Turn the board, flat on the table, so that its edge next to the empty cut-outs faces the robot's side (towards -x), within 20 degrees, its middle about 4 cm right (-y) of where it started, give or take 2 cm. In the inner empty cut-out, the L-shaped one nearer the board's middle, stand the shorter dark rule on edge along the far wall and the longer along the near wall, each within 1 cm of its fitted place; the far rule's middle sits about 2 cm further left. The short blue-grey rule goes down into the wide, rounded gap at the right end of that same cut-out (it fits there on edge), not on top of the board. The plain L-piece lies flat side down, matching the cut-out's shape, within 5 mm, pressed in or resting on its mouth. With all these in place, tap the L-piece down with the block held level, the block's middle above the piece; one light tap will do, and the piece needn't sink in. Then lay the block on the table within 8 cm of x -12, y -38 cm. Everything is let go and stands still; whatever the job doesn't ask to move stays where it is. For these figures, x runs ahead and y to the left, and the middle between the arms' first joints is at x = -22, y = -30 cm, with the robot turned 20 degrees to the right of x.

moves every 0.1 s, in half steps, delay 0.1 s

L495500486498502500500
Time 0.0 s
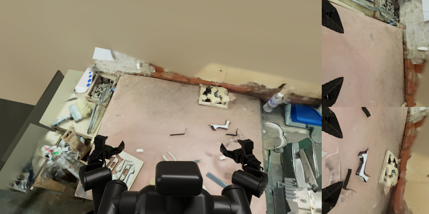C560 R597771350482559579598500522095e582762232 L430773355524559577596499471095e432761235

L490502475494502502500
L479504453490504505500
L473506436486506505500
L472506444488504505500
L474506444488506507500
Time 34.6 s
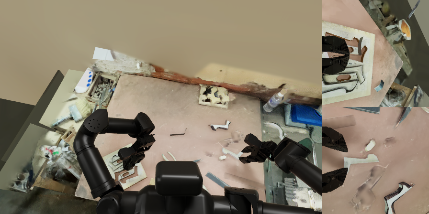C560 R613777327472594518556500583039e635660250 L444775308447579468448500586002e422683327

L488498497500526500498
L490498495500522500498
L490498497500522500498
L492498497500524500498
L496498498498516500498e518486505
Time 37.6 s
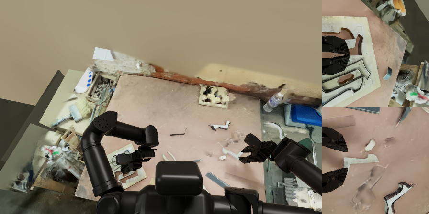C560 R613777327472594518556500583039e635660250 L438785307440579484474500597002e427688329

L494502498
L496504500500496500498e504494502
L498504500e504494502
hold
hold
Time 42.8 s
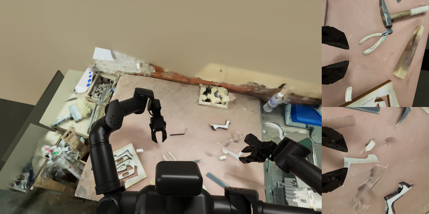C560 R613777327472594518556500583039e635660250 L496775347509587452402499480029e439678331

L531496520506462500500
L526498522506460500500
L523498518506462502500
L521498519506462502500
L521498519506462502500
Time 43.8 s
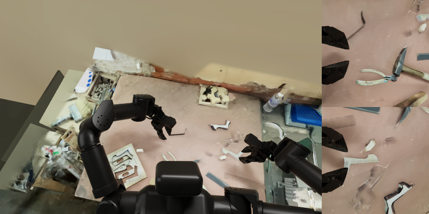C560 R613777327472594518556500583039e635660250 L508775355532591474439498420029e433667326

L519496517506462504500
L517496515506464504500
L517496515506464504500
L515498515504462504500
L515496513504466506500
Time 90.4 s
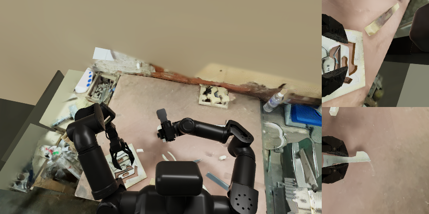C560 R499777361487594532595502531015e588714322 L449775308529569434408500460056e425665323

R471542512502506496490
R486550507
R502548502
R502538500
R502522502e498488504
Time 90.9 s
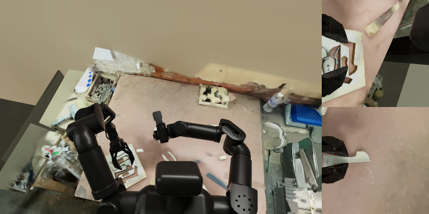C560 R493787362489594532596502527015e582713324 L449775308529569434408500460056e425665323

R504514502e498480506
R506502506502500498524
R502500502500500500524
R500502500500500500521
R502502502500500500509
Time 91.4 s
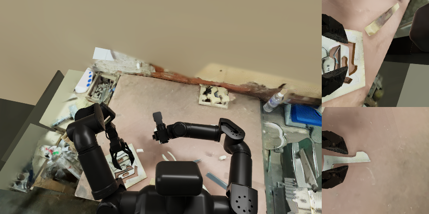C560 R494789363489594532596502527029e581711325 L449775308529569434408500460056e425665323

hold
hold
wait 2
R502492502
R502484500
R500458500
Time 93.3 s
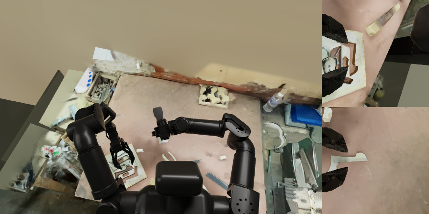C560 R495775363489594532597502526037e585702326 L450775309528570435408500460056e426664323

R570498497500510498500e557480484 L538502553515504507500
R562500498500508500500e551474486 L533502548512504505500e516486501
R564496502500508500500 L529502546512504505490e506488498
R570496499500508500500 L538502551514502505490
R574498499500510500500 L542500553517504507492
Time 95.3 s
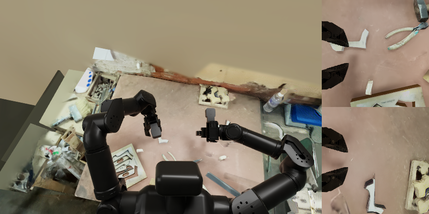C560 R562774359501594533600500497037e630693293 L486776360503599488404499472040e442655323

R544498499500506500500 L525502520510504501500
R536498499500506500500 L517502517508502501500e494512506
R528498502 L513502515506502502500e484518507
R522500502 L515504507504502500500
R520500503 L513504507504502502500
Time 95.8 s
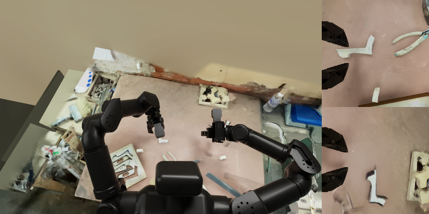C560 R569773359501594533600501494037e633692288 L490776364501600495404500474040e440657324

R518500503500504498500 L509502507
R516498503 L508502505504502502500e486516505
R514498501 L505502508e478518506
R516500501 L510504501502500498500
R514500503 L508504505504502500500
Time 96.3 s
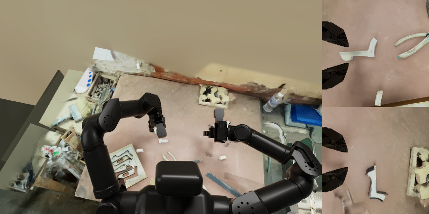C560 R573773359502594533600500492037e634692286 L491777366500600499403500474040e439660325

R512500503 L506502504
R508500503 L504502502e492510503
R504500502 L504502500e490510503
R504500502 L502502498
R504500502
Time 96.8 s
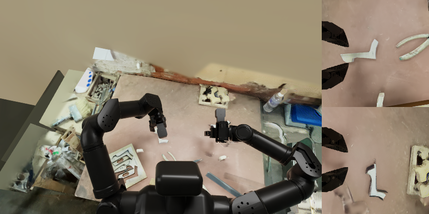C560 R574773359502594533600500492037e635692285 L492777367500600500403500475040e438661325

hold
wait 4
L501512492
L503524484
L504540476
L504548474500498500500
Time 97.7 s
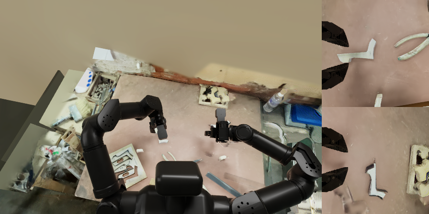C560 R574773359503594533600500492037e635692285 L493780366500600500403500475040e438662326

L503546480e491534513
L501538490e489538513
L504526494
L504518498
L502508502500500500460
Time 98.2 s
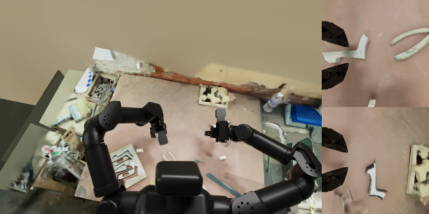C560 R574773359503594533600500492037e635692285 L493789362500600500403500475040e437668328

L502502504500500500460
L502500504500500500468
L502500502500500500485
L502500502500500500485
L500500502500500500485
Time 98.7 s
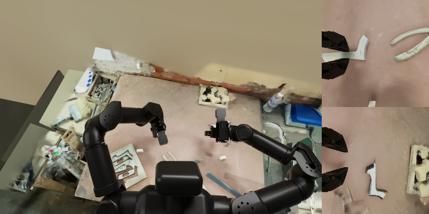C560 R574773359503594533600500492037e635692285 L493790362500600500403500475015e437668328

L500488502
L500474502
L502450502e477484488
L502432502e471476484
L504442504
L502456504
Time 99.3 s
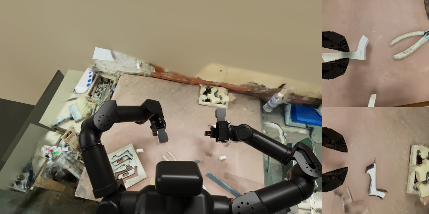C560 R574773359503594533600500492037e635692285 L493781362499600499403499475015e434665326

L500478500
L500490500
hold
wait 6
L489500489500504500490
L478500475500508500490
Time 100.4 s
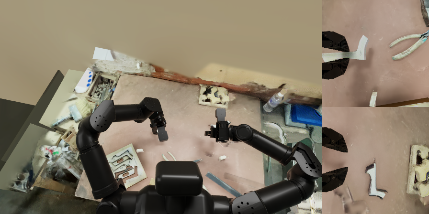C560 R574773359503594533600500492037e635692285 L493776362500600500403500475015e433663325

L461500461500514500490
L452500451500520500490
L452500449500520500490
L452500449500520500490
L452500447500522498490
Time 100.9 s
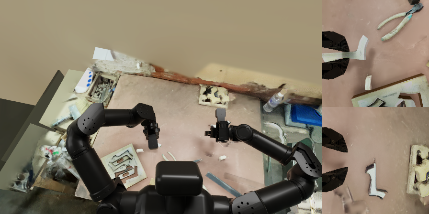C560 R574773359503594533600500492037e635692285 L483777351499600500401499490015e423660320

L450500447500522498490
L468500466500514500490
L467500464500516500490
L459500455500524500490e452508467
L454502449498524500490e447510464
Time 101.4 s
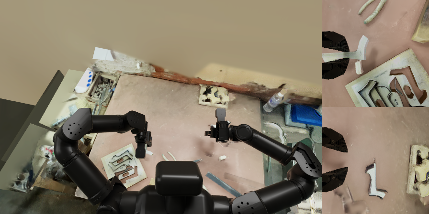C560 R574773359503594533600500492037e635692285 L472777340499600500400499508015e413658313

L454500451500526498490
L452500447500532498490
L467500460500524498490
L467500462500524500490
L459500457500534500490
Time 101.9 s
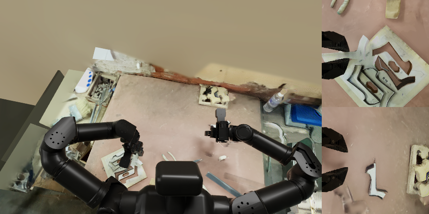C560 R574773359503594533600500492037e635692285 L461777328500600500405500532015e402661304

L458500451498538500490
L461500457500538500490
L465500460500538498490
L467500462498538498490
L470500466500538500490
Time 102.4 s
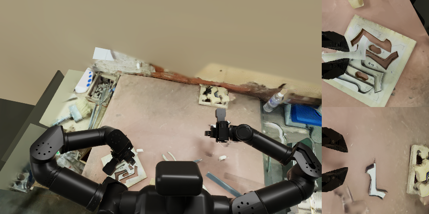C560 R574773359503594533600500492037e635692285 L450777317499600500422500563015e393664295

L474500468500538500490
L486498479500524498490
L489498485500522498490
L485498483500526500490
L487498483500524500490
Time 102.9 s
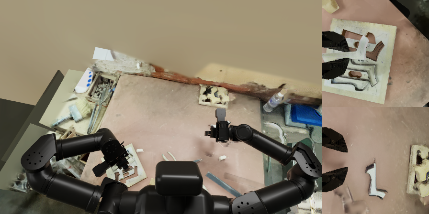C560 R574773359503594533600500492037e635692285 L444778311499600499442500581015e388669289

L491500487500520498490
L491500489500516498490
L493500490500514500490
L495498492502514500490
L495500492500512500490
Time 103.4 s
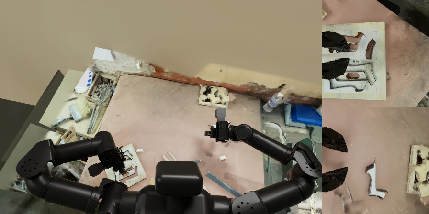C560 R574773359503594533600500492037e635692285 L441778308499600500456500590015e385674285

L495500490500512498490
L493500492500512500490
L498498494500508500490e499492490
Le502484496
hold
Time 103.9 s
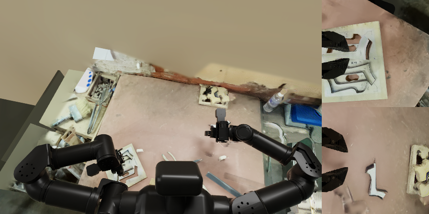C560 R574773359503594533600500492037e635692285 L440778306499600500464500593015e384676283

hold
hold
hold
L498520498
L496538498
L497532490
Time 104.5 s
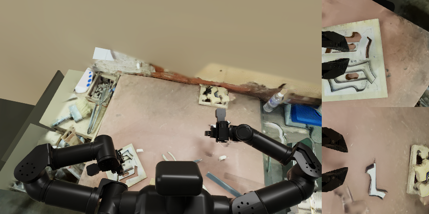C560 R574773359503594533600500492037e635692285 L440780307499600501465499594015e384675283

L499518492
L500510498
L500506500e504486504
L500504500498500498514e504484502
L496500502498500500513
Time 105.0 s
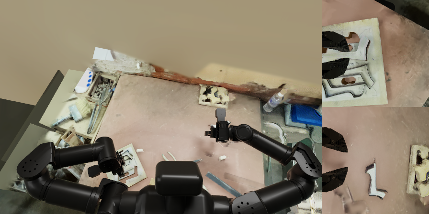C560 R574773359503594533600500492037e635692285 L440783305499600499465500593016e384676284

L498500502500500500512
L498500502500500500505
hold
hold
hold
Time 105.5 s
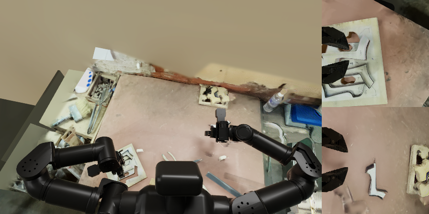C560 R574773359503594533600500492037e635692285 L440783306500600499465501594027e384675284

hold
L500488500
L500474500
L502458502
L502448502
L502466506
L503486508e504482496
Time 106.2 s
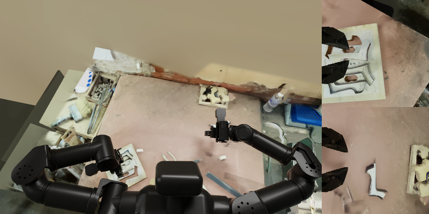C560 R574773359503594533600500492037e635692285 L439776305499600498464502593027e384673281

Le504486500
hold
hold
hold
L500502504500496504500
L501502508498490506500
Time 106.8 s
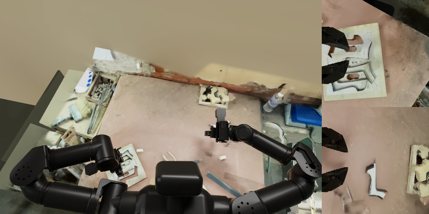C560 R574773359503594533600500492037e635692285 L440775306500600499464501593027e385670281

L499502518495478510500
L500502526493470513500
L502504526493468515500
L509504519491466517500
L515504513489466517500
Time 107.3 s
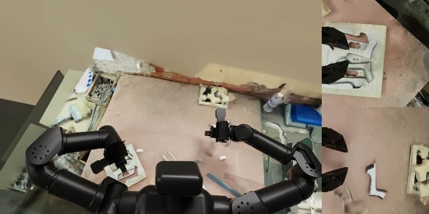C560 R574773359503594533600500492037e635692285 L442775310492599492444502583027e398656294

L519504511489466515500
L524504504489466513500
L526504500489466513500
L528504496487466513500
L530504494487464513500
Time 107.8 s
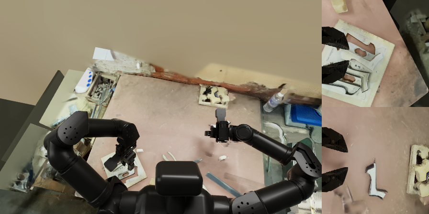C560 R574773359503594533600500492037e635692285 L448775310485597479423502563027e414649307

L530506492487466511510
L529506490487466511510
L531504488487464509531
L529504488484466507526
L529504486484466507519
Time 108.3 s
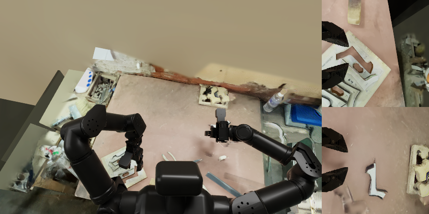C560 R574773359503594533600500492037e635692285 L458775306488591460405502532046e428649315

L529504484484466507507
L529504484484466505500e499522514
L527504486484464503500e487526513
L531504484482464499500
L529504484482464501500
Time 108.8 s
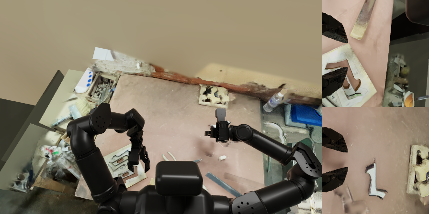C560 R574773359503594533600500492037e635692285 L467775301500583445400501501059e430653319

L527504482484464499500
L525504484484466499500
L527502482484464497500
L527502482484464497500e462526499
L525502482484464495500e453528493
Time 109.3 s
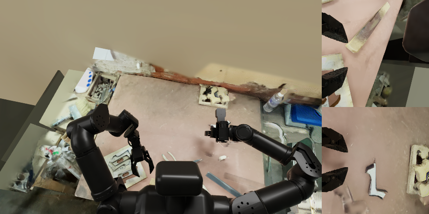C560 R574773359503594533600500492037e635692285 L475775297521574437405501470059e427658320

L527502480483464493500
L527502482483464491500
L525500482483464491500
L523500482483464491500
L523502482485464491500
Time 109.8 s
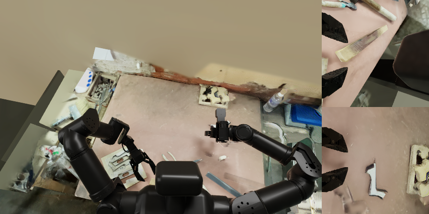C560 R575773359503594533600500492038e635692285 L482775294544564437417501444059e418663319

L523502482487462489500e440534474
L523500482487462489500e438538468
L521500484487466487500
L517500487489470489500
L513500487491478491500
